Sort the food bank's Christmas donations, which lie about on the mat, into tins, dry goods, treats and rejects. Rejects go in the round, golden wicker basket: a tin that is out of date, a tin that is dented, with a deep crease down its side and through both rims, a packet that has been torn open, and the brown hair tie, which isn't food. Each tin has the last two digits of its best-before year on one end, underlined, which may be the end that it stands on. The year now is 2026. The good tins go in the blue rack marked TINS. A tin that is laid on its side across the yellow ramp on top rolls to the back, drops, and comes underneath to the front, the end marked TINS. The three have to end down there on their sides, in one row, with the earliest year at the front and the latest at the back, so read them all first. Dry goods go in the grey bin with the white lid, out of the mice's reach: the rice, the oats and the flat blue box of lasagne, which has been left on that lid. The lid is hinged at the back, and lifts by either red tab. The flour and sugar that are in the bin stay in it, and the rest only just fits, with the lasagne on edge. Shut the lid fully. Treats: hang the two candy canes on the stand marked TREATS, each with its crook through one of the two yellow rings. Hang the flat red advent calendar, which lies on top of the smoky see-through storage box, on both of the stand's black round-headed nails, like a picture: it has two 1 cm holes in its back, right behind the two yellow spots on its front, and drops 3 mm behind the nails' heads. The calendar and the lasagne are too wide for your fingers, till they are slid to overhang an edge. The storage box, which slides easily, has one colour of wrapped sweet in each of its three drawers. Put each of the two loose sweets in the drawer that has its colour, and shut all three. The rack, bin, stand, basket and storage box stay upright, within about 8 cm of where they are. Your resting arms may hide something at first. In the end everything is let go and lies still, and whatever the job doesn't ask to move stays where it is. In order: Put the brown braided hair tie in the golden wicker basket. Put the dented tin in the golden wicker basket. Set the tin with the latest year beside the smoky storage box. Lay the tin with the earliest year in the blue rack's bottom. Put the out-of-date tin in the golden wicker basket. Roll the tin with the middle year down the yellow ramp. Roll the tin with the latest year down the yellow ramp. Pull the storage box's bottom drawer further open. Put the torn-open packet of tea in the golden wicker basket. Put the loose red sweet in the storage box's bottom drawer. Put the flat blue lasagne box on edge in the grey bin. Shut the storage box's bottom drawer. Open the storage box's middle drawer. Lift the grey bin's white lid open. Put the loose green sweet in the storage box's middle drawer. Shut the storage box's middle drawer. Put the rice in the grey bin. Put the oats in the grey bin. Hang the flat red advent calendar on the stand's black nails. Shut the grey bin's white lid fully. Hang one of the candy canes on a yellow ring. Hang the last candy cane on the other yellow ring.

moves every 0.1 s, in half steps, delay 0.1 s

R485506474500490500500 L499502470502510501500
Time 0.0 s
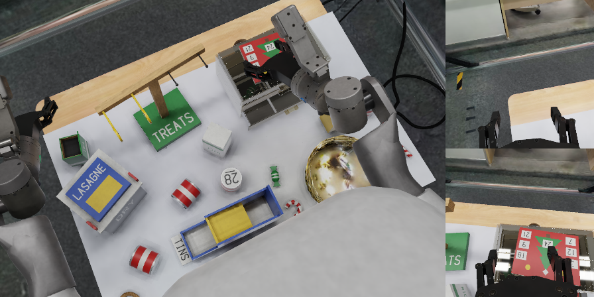C575 R521705357454560566582500557072e590664242 L403706328472559576594501533073e452667203

R472514448501480498500 L499506443502520499500
R467520431499476498500 L490512422502522501500
R479512454499486498500 L492508450502514501500
R478510456501486498500 L495510448500514500500
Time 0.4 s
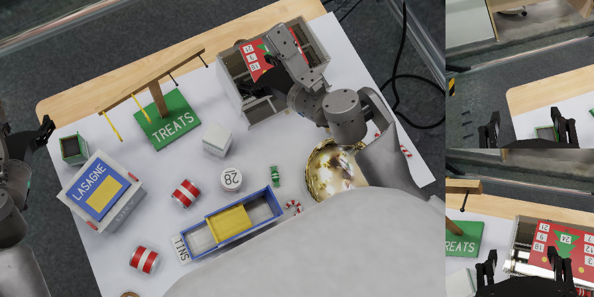C575 R516707348447560560575500566072e594663240 L403707318482557580598500521073e448665193

R469512444501480498500 L500506439502522501500
R465520431499476498500 L490512422501524502500
R478512456499484498500 L493510448502514501500
R478512456499484498500 L499516449502514501500
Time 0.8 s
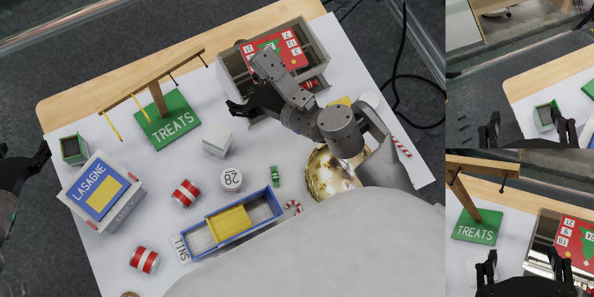C575 R510710338441561553566499575072e598661239 L403709307494556583600500507073e443661181

R471512445501480498500 L507520442502520499500
R464516433501476498500 L502530423500522500500
R478512456500484500500 L501520448500514500500
R478510456500484500500 L504528451500514500500
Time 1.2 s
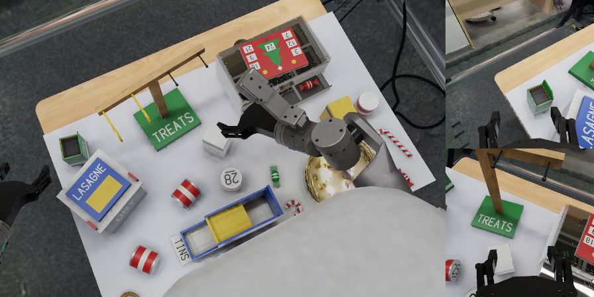C575 R505712328435561545556498583072e601660239 L404712296505554584600500494073e440657173

R471516443499480498500 L516532446502518499500
R465520431499476498500 L515544431500520500500
R478512456499484498500 L510530455500512500500
R480514454499484498500 L510532459498512499500
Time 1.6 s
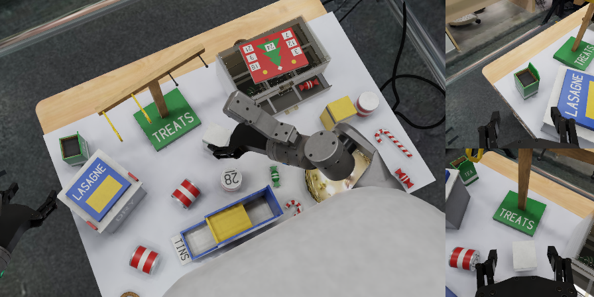C575 R499714317430562536545498589072e603659240 L407717286516552584598500481073e439654168

R471516443501480498500 L522538455502516499500
R464518433501476498500 L526550443501518498500
R477512458499484498500 L519538460498512499500
R477512459499484498500 L518536462500512500500
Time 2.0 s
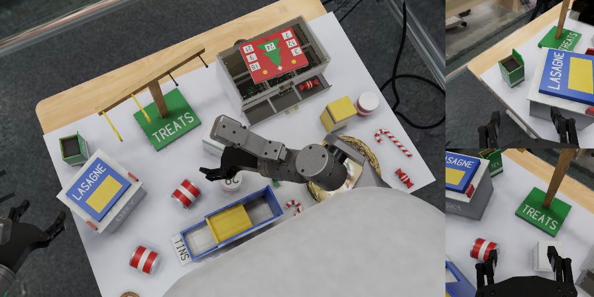C575 R493717306427563526532498595072e605659241 L411724278525551582596500471073e439653167

R472514448501480498500 L526540456502516499500
R466518433500476500500 L528552444501518498500
R478512456500484500500 L517534465500512500500
R477512458501484498500 L504514487
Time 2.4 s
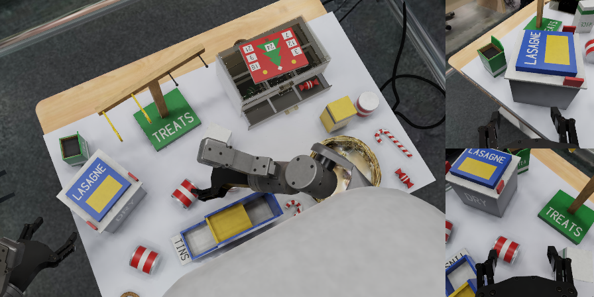C575 R488720296425564517520498598072e604659243 L416731269534550580592500461073e439653167

R472514448501480498500
R465518435499476498500
R477512458499484498500
R476510457500486500500
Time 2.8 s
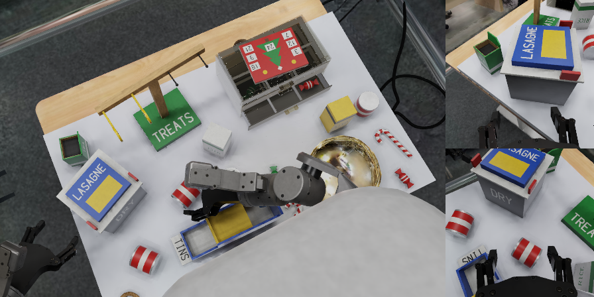C575 R483723286424565506507498600072e603660246 L416732268535550579592500460073e438653167

R471514445501480498500
R465516431499476498500
R474508461500486500500
R475510459500484500500
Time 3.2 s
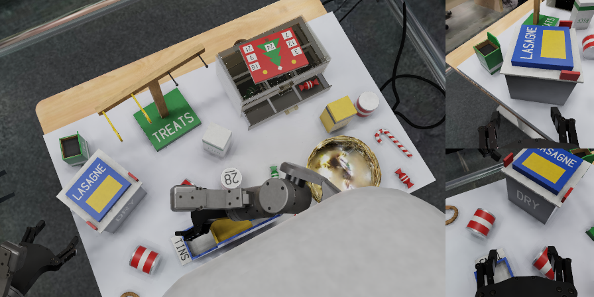C575 R477725276425566497494498600072e600662248 L416732268535550579591500460073e438653167

R471514445501480498500
R462514434499476498500
R474510456498484499500
R475510459500484500500
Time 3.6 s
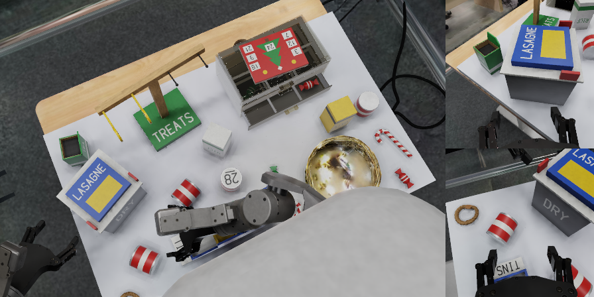C575 R472728265427566487481499598072e595663250 L416732268535550579591500460073e438653167

R473514446501480498500
R464514433500476500500
R475510459500486500500
R475510459501486498500
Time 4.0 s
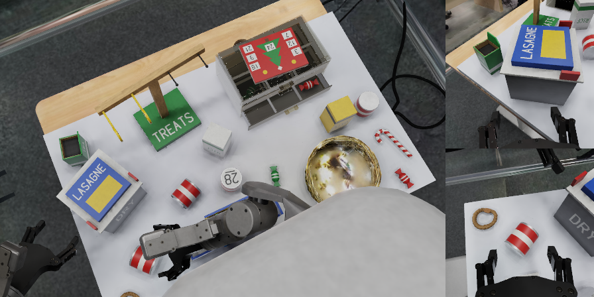C575 R467730255429567477468499595072e589665253 L416732268535550579591500460073e438653167

R471514445501480498500
R465514437498476499500
R477510459500484500500
R480508469501488498500
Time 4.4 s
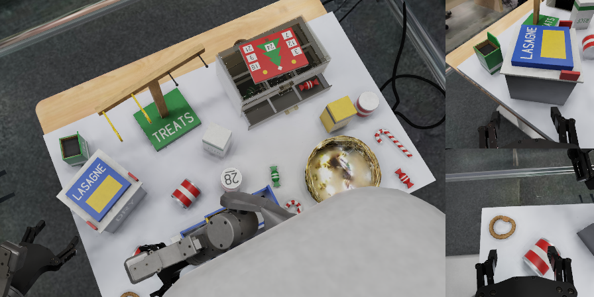C575 R461733245433567468456500590072e582666254 L416732268535550579591500460073e438653167

R481510465501488498500
R481506467500488500500
R487506475500490500500
R489506480500492500500
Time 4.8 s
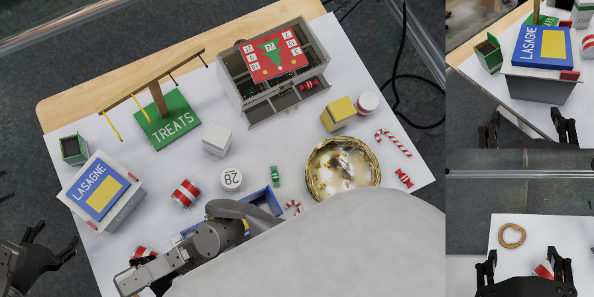C575 R458734239437568463450500586072e577666255 L416732268535550579591500460073e438653167

R491504483500494500500e485500516
R492504485500494500500e486498519
R493504489502494499500
R493504489
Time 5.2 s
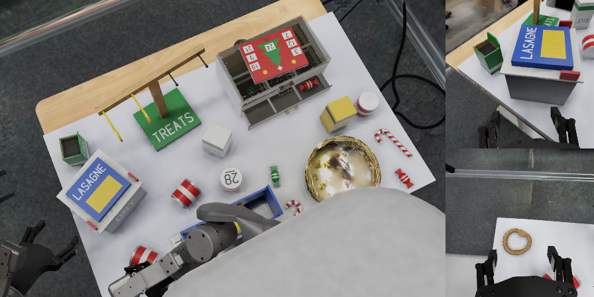C575 R456735235438568460446500584072e574666257 L416732268535550579591500460073e438653167

R490502484500494500500
R495504490
hold
hold
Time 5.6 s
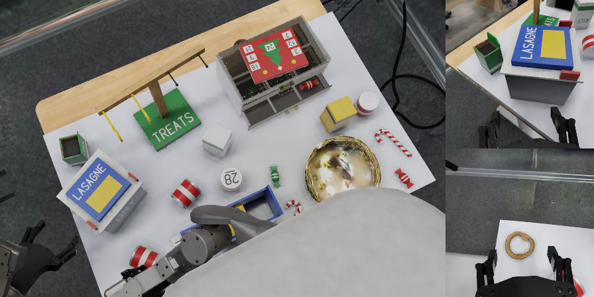C575 R455736233440568459444500583072e572666258 L416732268535550579591500460073e438653167

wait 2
R492524493
R485544489
R488540490
R490532493
